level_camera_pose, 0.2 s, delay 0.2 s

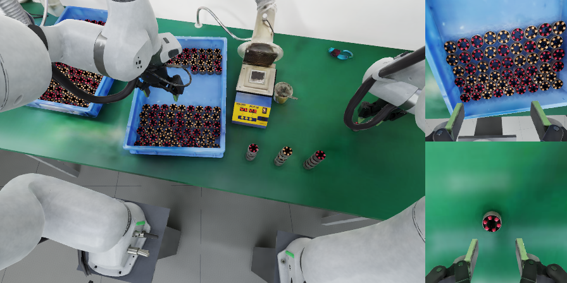R 577 752 415, 2 100 -1, 98 -2 -18, 55. L -166 626 435, 0 100 0, 98 0 -18, 91. Camera 831, 0 91 40, 100 0 0
R644688354502600499598498482055 L459657359500600500598500482091

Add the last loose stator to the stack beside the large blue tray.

R643690356499600499598500483055 L459657359500600500598500482090
